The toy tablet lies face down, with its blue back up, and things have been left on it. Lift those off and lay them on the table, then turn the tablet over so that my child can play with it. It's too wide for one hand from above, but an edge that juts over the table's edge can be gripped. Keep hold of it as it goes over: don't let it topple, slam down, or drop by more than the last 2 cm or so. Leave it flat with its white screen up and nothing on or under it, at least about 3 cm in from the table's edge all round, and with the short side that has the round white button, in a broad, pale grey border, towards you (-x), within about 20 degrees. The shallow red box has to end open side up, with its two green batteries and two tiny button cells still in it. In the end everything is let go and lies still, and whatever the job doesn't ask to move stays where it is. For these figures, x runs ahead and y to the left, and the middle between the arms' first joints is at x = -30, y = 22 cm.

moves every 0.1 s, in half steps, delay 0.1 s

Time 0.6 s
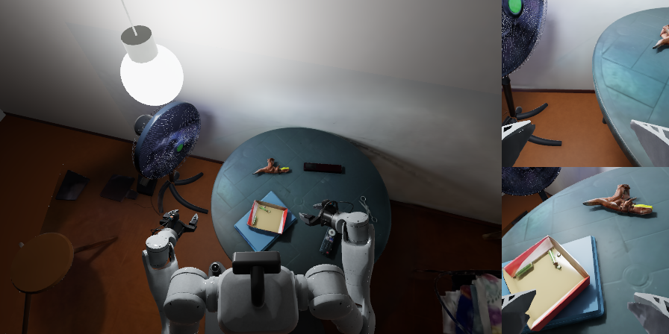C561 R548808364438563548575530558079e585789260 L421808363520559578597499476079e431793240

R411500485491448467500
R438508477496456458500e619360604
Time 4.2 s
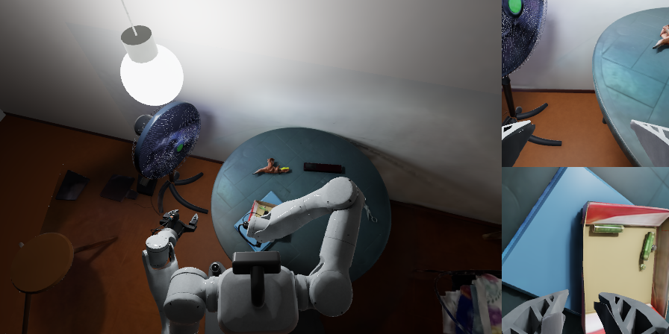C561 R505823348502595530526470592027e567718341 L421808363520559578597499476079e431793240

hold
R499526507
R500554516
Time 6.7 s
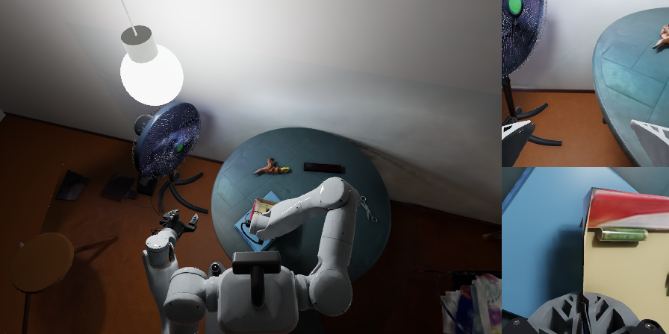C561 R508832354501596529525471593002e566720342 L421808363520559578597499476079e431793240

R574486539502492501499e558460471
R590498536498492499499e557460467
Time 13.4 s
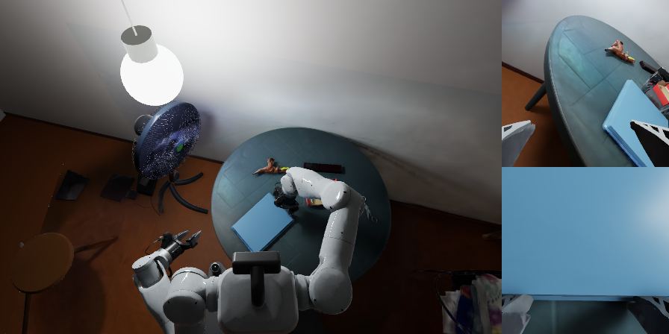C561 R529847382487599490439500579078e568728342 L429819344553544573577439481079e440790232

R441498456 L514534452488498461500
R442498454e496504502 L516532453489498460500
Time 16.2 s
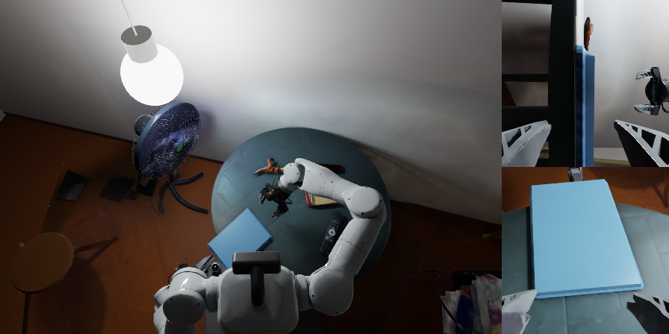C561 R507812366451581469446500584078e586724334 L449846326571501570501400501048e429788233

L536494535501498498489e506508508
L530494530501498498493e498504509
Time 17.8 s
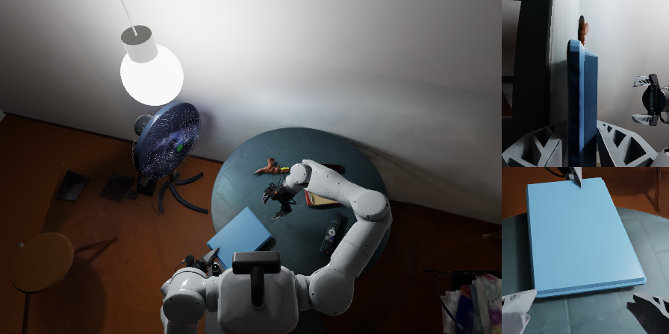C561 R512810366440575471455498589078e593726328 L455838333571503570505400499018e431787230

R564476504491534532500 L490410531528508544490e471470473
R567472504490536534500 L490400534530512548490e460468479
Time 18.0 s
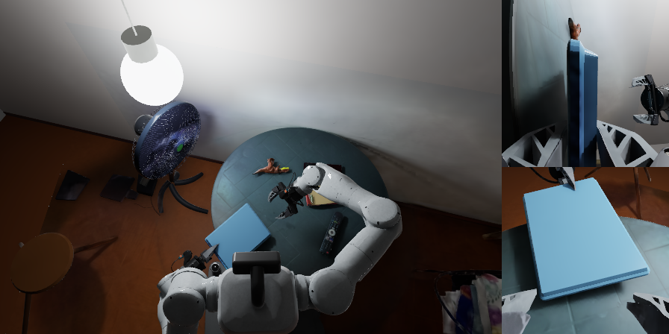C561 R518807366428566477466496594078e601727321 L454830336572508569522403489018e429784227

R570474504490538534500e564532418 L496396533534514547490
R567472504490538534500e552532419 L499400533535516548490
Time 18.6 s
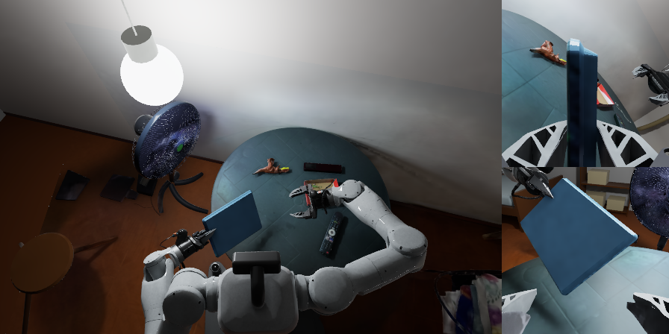C561 R534800367409541498498499600078e613733303 L453805345575522562558433454018e418779227

R512496502501506506500 L507436526538522542490
R504500501 L508442525539524541490
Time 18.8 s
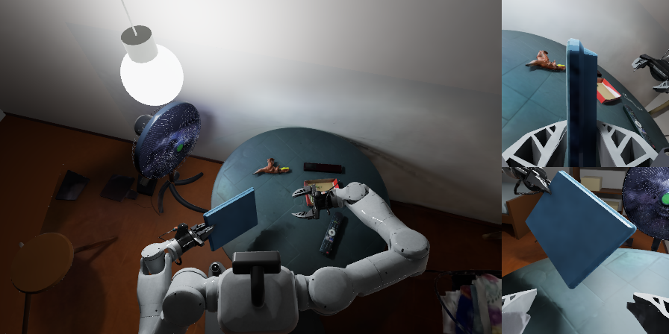C561 R536799367407538501501500600078e614733301 L453798348576527559564450441018e412777230

L509450523539526541490
L510456522539526541490
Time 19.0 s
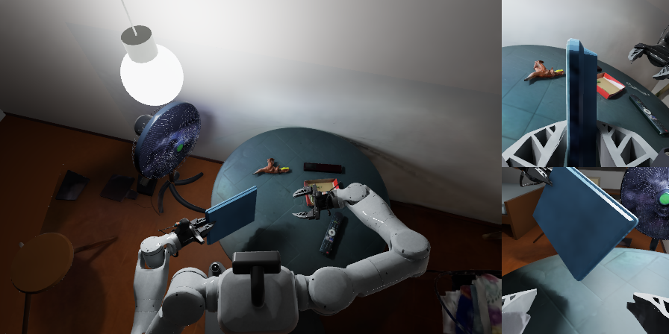C561 R536799367407538502502500600078e614733301 L454793350577530556564468430018e407776234

L510462519540526539490
L510466516542528537490
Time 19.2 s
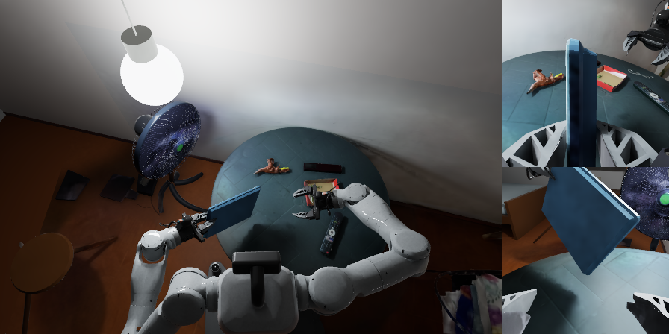C561 R536799367407538502502500600078e614733300 L455789352577534554560489421018e401774238

L511470515540528536490
L511474515540528536490
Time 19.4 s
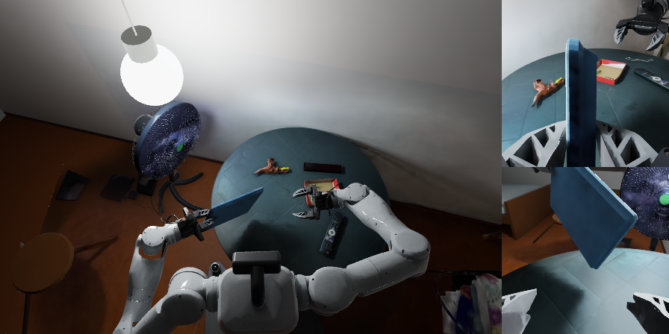C561 R536799367407538502502500600078e614733300 L456786354578537551552509415018e397772242

L511480512541528535490
L511486509541528535490
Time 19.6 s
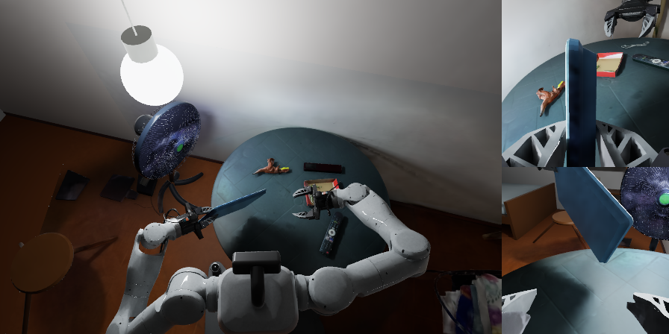C561 R536799367407538502502500600078e614733300 L457784355577541548537533413018e393770246

L512494507543530533490
L512496507543530533490
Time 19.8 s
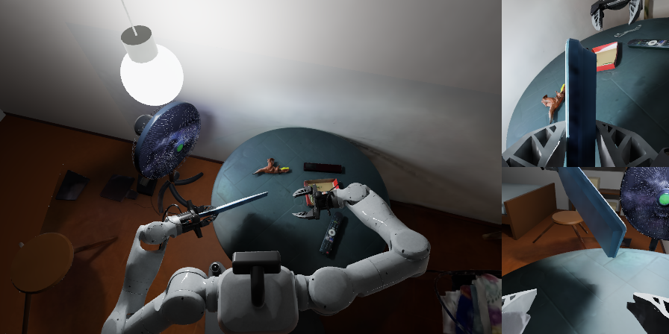C561 R536799367407538502502500600078e614733300 L458783356577544546522551416018e390768249

L510506506541528532490
L510508506542528530490e497502513
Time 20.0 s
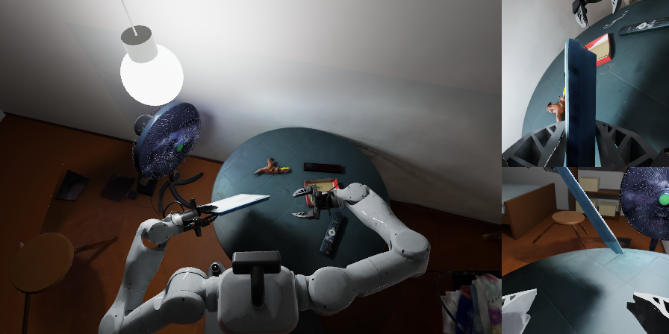C561 R536799367407537502502500600078e614733300 L459784357576546545506565424018e389767251

L510516503544528529490e502508507
L512518505545526527490
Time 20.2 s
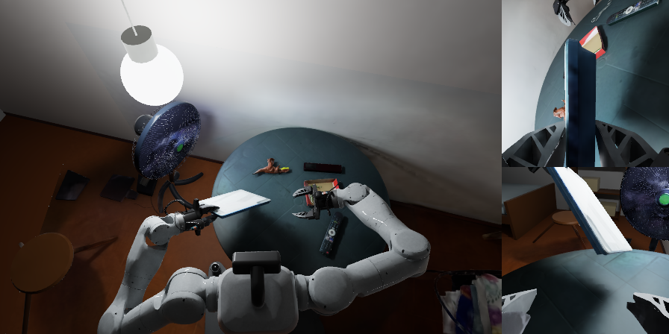C561 R536799367407537502502499600078e614733300 L460786357576548545490576436018e389767252

L512526502542524527490
L513528500541524526490
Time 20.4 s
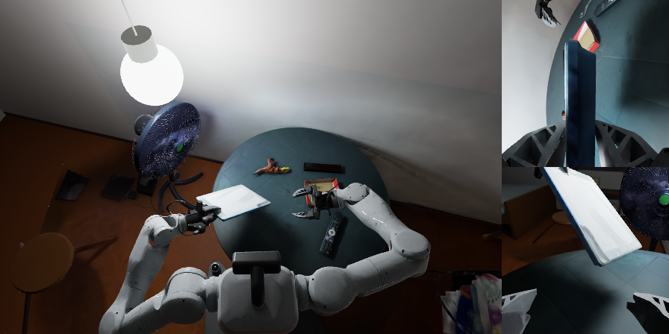C561 R536799367407537502502499600078e614733300 L460789357574549546475583451018e390769252

L511522499531518519490
L508516499522512511490
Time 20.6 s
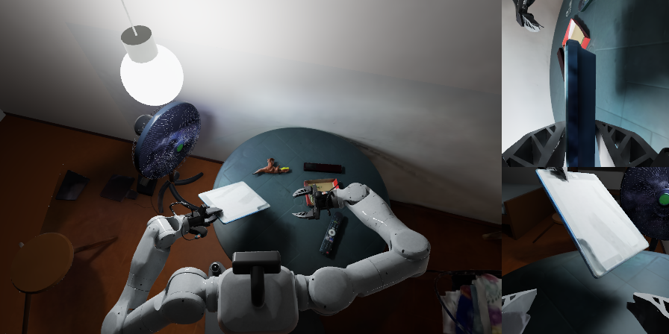C561 R536799367407537502502499600078e614733300 L461791357573550546467586461018e391770251

L507506501512506505490
L504498501
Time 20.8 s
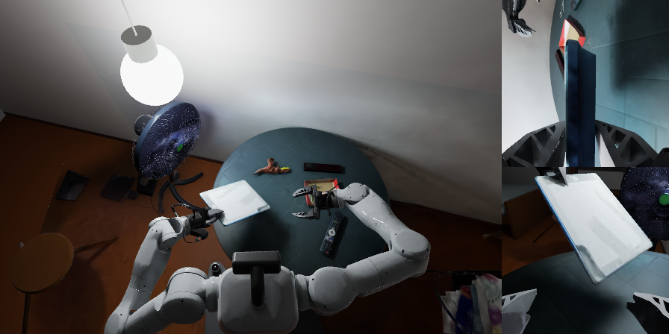C561 R536799367407537502502499600078e614733300 L462793357573549547462587468018e392771250

L502496501
L502496501
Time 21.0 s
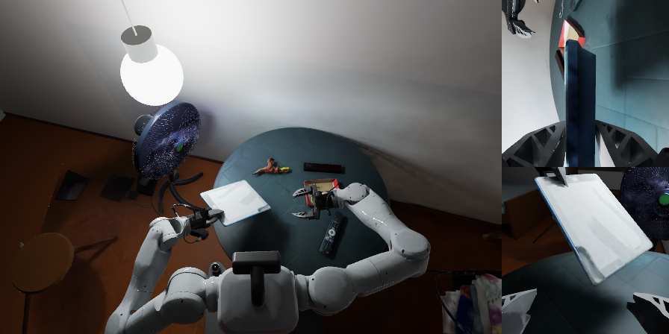C561 R536799367407537502502499600078e614733300 L462793357573549547462587469018e392772250

L502496501
L502496501
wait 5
L518510513499488502490
L538520524497476500490
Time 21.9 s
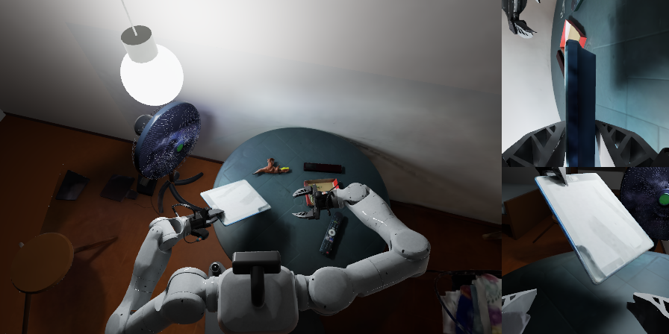C561 R536799367407537502502499600078e614733300 L462793358572549549462587468018e393772251

L571528528496464499490
L587536536493454502490
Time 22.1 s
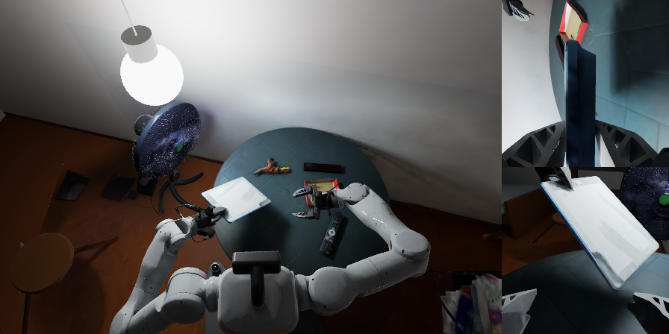C561 R536799367407537502502499600078e614733300 L466796362564551557466586462018e396776251

L607534535493450499490
L611530536493446499490
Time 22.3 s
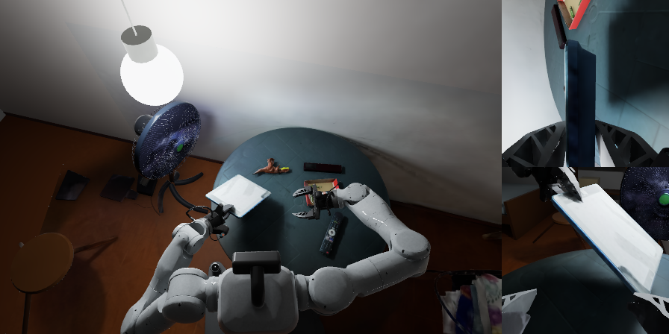C561 R536799367407537502502499600078e614733300 L475802369545554571475584452018e406787257

L610526527493450496490
L602524525494454498490
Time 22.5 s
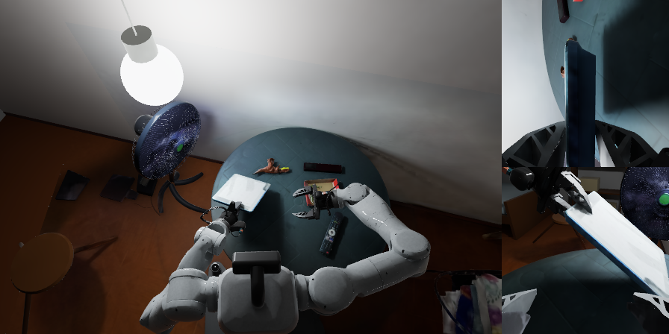C561 R536799367407537502502499600078e614733300 L482804372533555577483583447018e415793262

L572536513496470499490
L550544505496486499490
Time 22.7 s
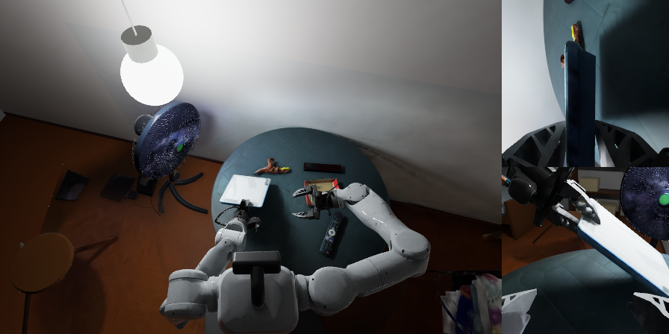C561 R536799367407537502502499600078e614733300 L492807375520556581494583444018e428799267

L517550501496492502490
L507542498
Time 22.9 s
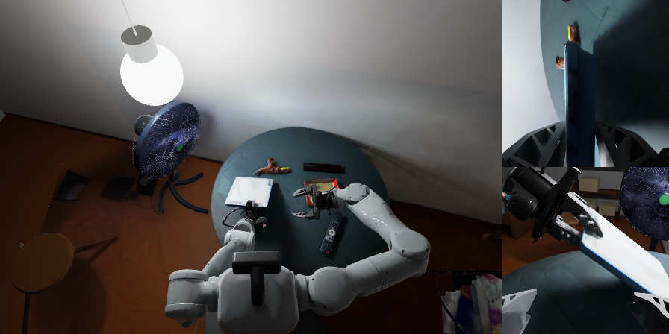C561 R536799367407537502502499600078e614733300 L494811375517557581495582443018e432800268

L500542487
L497542479
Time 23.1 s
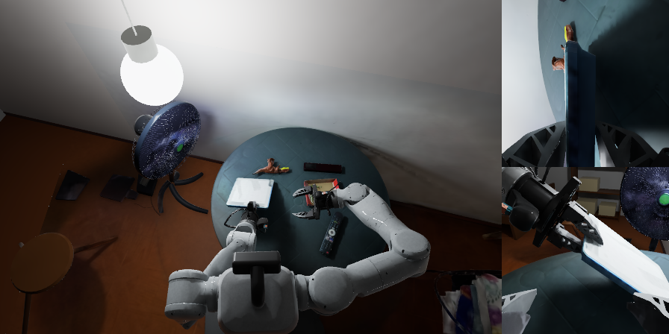C561 R536799367407537502502499600078e614733300 L494815375517556581496582443018e432800266

L497546472497500500507
L497556463
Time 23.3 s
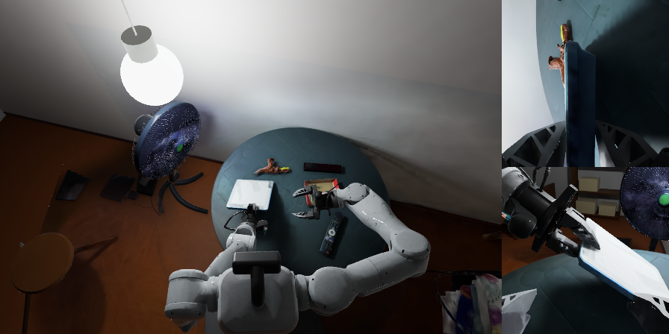C561 R536799367407537502502499600078e614733300 L494816374517555582496583445018e431800264

L498574456493500502514
L497584453493500502496
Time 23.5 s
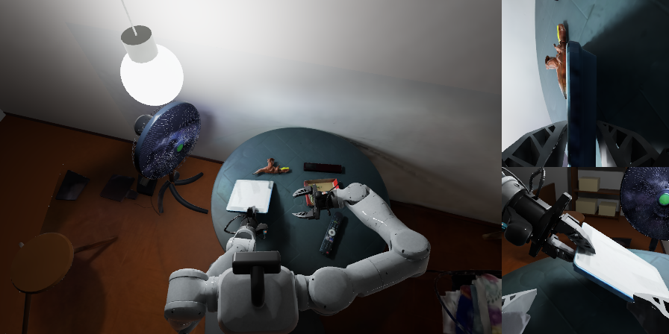C561 R536799367407537502502499600078e614733300 L494823370517556581496583444024e430799259

L498578462
L497574466
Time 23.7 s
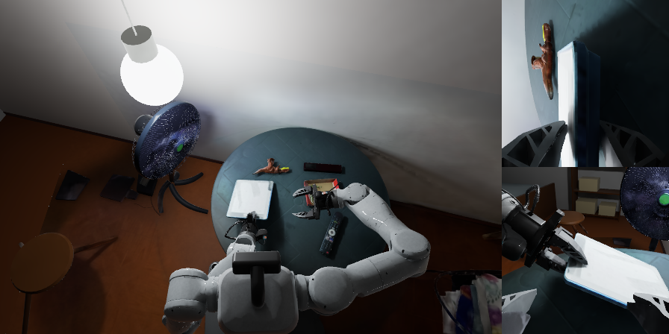C561 R536799367407537502502499600078e614733300 L494828368517554583496584446024e429798256

L497578466492500501500
L496574471490500502500
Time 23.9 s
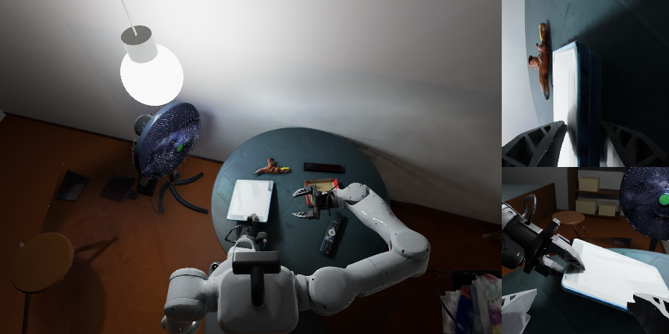C561 R536799367407537502502499600078e614733300 L494833366517553583497584447027e429797253

L496566476490500502500
L498558477490500502500
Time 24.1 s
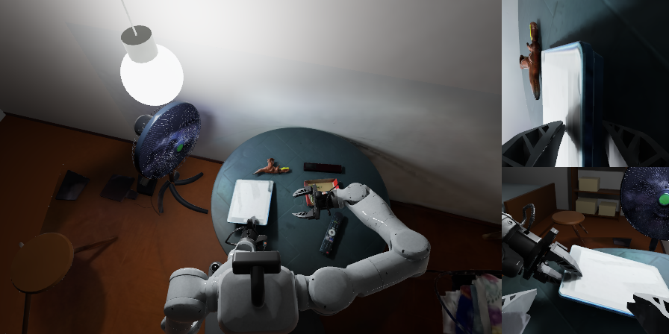C561 R536799367407537502502499600078e614733300 L494837365517554583496584446029e429797252

L498542480492502501500
L498530483492502501500
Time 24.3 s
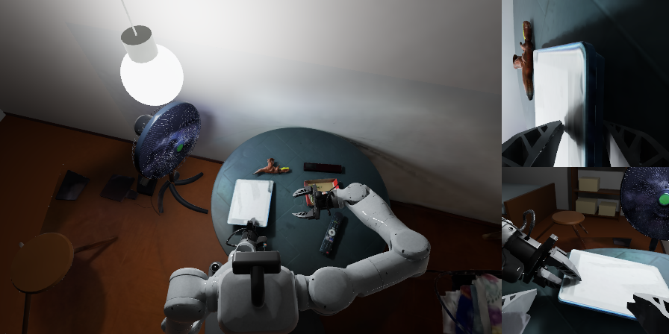C561 R536799367407537502502499600078e614733300 L493840364517554582496584446030e429797252

L497524485493500502506
L500524484493500502500
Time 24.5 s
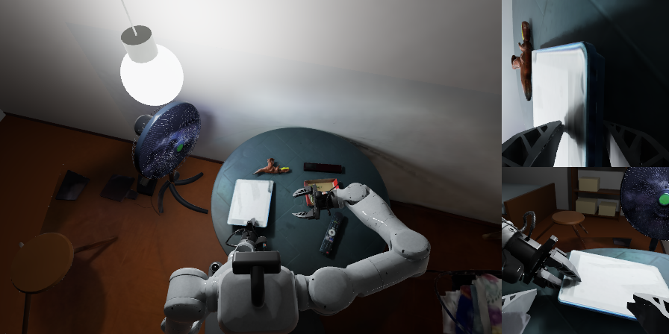C561 R536799367407537502502499600078e614733300 L493840364517554582496584446030e429797252

L500522484493500502500
L500516487
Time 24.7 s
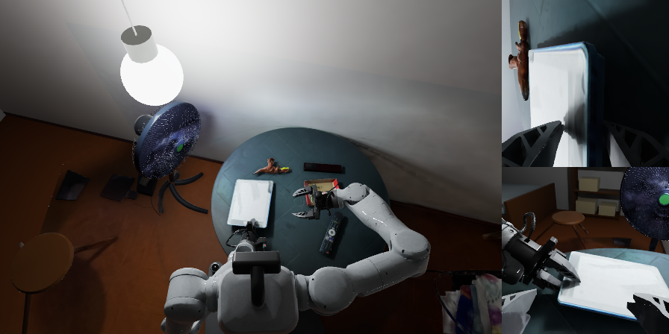C561 R536799367407537502502499600078e614733300 L493842363517556581496583444031e429797252

L499510492
L499508494
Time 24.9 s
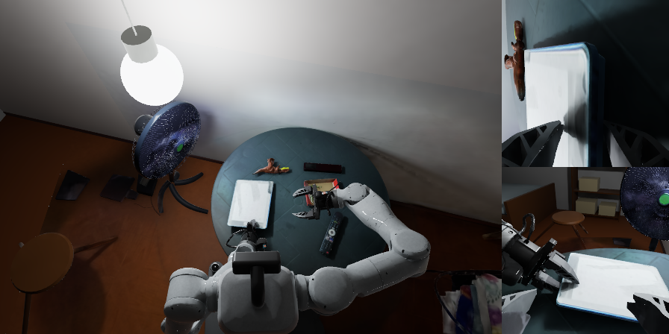C561 R536799367407537502502499600078e614733300 L493842363517556581496582444031e429797251

L500506497
L500504497
